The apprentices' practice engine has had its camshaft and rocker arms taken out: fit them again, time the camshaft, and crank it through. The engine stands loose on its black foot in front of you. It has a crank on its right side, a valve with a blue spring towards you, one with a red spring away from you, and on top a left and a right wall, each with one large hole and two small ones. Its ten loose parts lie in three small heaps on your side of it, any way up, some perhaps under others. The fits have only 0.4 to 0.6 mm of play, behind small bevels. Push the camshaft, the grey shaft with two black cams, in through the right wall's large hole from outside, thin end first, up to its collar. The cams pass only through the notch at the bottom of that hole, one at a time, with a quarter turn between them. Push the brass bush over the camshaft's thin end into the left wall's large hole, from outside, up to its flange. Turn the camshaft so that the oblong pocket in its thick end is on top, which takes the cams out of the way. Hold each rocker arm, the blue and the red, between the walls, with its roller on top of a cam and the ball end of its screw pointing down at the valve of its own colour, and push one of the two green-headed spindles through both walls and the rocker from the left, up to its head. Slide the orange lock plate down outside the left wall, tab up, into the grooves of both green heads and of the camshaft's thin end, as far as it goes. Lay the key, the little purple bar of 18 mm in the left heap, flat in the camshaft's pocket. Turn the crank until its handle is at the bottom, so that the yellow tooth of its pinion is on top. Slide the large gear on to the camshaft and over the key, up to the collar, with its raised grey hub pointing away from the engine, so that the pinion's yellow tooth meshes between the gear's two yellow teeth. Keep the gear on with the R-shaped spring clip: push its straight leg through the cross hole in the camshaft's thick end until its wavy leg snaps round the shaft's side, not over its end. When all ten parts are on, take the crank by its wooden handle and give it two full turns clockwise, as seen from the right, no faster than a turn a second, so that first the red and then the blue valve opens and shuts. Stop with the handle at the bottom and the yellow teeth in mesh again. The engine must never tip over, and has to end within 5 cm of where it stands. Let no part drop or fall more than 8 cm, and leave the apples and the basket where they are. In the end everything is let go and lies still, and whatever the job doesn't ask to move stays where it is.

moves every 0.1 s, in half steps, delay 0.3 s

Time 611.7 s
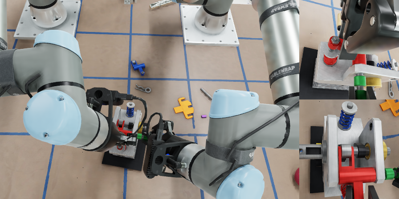C560 R493655307530593523595474483021 L508655310452570552514447584016

L496500499
hold
hold
R500500500500500500505 L499500499499502501514
R500500500500500500505 L499500499499502501507
R500500500500500500505 L499500499499502501507
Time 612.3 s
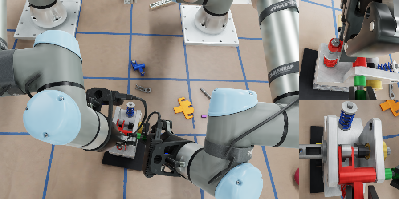C560 R493655307530593523595474483021 L507655310452571552513447584016

R500500500500500500505 L499500499500500500507
R497498500 L500498497500500500506
R496496499 L503498497
R493486496 L507490493
R490476493 L513484487
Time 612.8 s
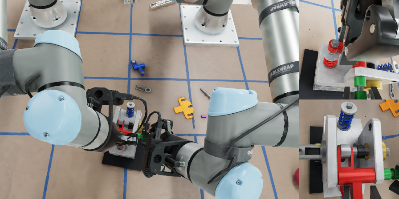C560 R493655307530593523595473483026 L507654310452571552514448584025

R484458504 L519476482
R479444515 L521474479
R484438558500492506500 L530466473
R490434599500486508500 L539458471499504501500
R505454649500476511500 L574472490491512506500
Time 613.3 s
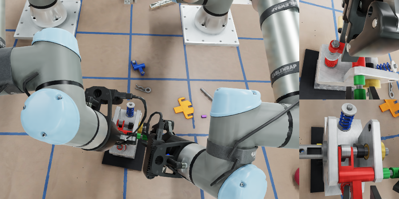C560 R493653307530592523595474483026 L508652309452571552514448584022

R522472686500470514500 L605488513486520508500
R533498708500466517500 L637518548479530510505
R540520718500466517500 L659540577473536512505
R543546721500464517500 L670560600469540514505
R544566720500464517500 L677574615467542515505
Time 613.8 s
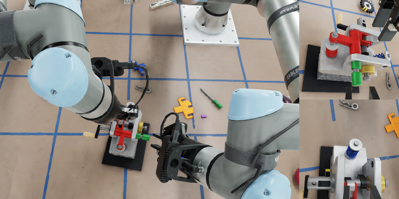C560 R493645323524594526597478491026 L516648306453571552518450585022

R543588713498464518500 L677582624467544515500
R540604707498464518500 L678586628467544515500
R539620700498464518500 L677590629467546515500
R537632693500464520500 L677590629466546517500
R532634676500466517500 L674592629467546518500
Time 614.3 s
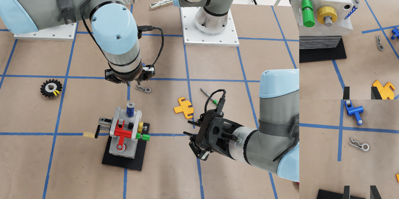C560 R499653356510595529599487509026 L541657320458576549539466586027

R526636662500468517500 L671594629467546518500
R518626630500472514500 L656594625469542517500
R510618605501476513500 L640596620472540514500
R502596574500482508500 L605592604474534511500
R498576549500488506500 L573590591479530510500
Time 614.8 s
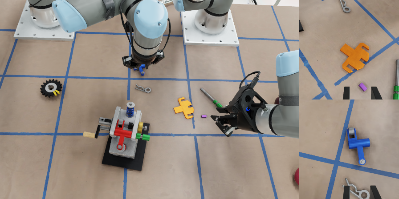C560 R505672384496596529596496527026 L568671339462581545561485578027

R497550531500494503500 L539576568484520507500
R497530517 L515562550490512504500
R497516508 L505540531494506503500
R499510504 L501524518
R499506501 L501512510
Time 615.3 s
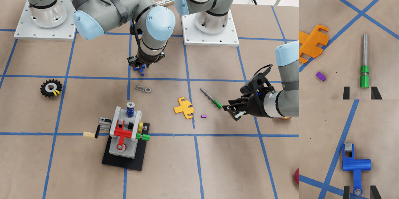C560 R506685394489595529594500535026 L582684354464584541574498567027

R499504501 L501506504
hold
hold
hold
hold
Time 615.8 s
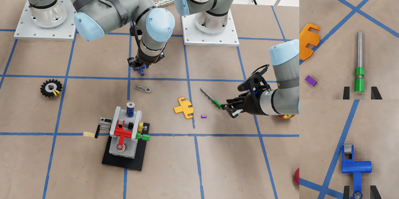C560 R506687395489595529593500536026 L583689357464584540575500566027

hold
R497512503 L497508506
R496526507 L494518511
R493544513 L490530515
R491556517 L486538520
R493552515 L483540520
R494546514 L483538520
R496530510 L486528514
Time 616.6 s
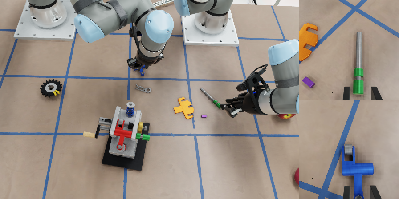C560 R505690396489595529593500536026 L582690358464584540575500566027

R497518506 L490520510
R500510503501500501473 L494512506
R500504500501500501473 L497508503
R500502500501500501473 L496504501
L497504500
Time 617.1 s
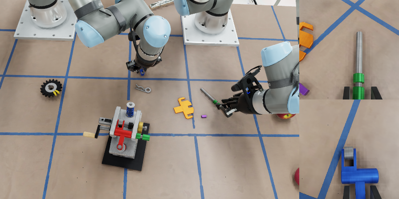C560 R504696398489595529593500536026 L581695360464584540575500566027

R501498499500500500485
R501498499500500500487
R501498499500500500487
R500500500500500500487
hold
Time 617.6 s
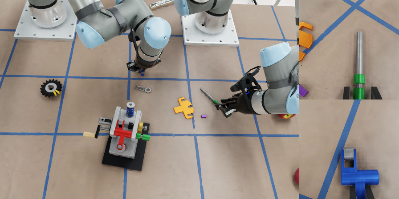C560 R504697398488595529593501536012 L580696360464584540575500566027

hold
L500500500
L499504501
L497506503500498500500
L496510504
L494508506
L496506504
L497504503501498501477
L497502503501500501477
L499502501500500500477
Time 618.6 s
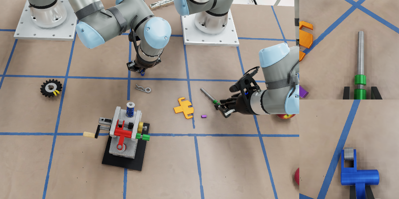C560 R504696398488595529593501536012 L580697361464584540575500567027

hold
L500500503500500500484
L501500501500500500489
L501500501500500500489
L501500501500500500489
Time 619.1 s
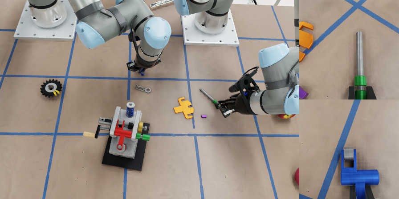C560 R504697398488595529593501536012 L579697361464584540574500567016

hold
R501482499499502499490 L500478500500498500490
R501464499497504500490 L499456499
R500450494493522504490 L478422477500484500490
R499442487486540508490 L459394456500472500490
R497432472477568514490 L427376426501460501490
R496426456470592518490 L399366403501450501490
R494418439463614519490 L380362383500444503490
R492414426460630519490 L366364371500440503490
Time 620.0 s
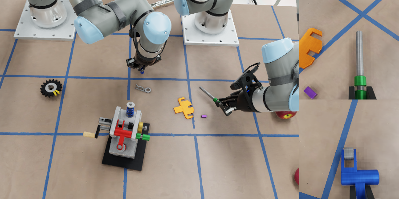C560 R504692398489595528596503528012 L577690359461584539571500571016

R491412416457640516490 L357366365500438503490
R490412409456646512490 L352368363500438503490
R490414404456650509490 L352380371503440503490
R488416402458652505490 L353390381501444504490
R488416399459652501490 L361418406500452503490
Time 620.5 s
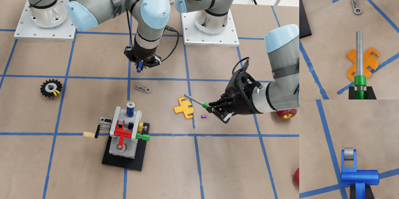C560 R503680389491598515594513469012 L559670342451583526547500588016

R488418399459654495490 L369442429500458503490
R487418398461654491490 L393468456501470501490
R487418398461654488490 L415486476501482501490
R487420398461652483490 L445496489500490500490
R487420401461652480490 L465498495
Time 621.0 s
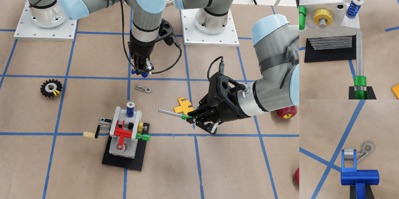C560 R501668375494600499542501409012 L538656326445582512521500598016

R487420401462652476490 L482500498
R487420401462652470490 L492500500
R486420399464650466490 L494500500
R487422398465650461490
R486426397464646457490
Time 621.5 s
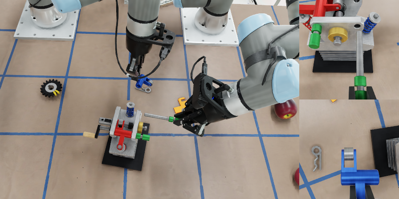C560 R500657360494598483464482408012 L530655324444582509515500599016

R486430397464644454490
R487448404468632456490
R487464409472620457490
R491494431478592466490
R493520450482570473490
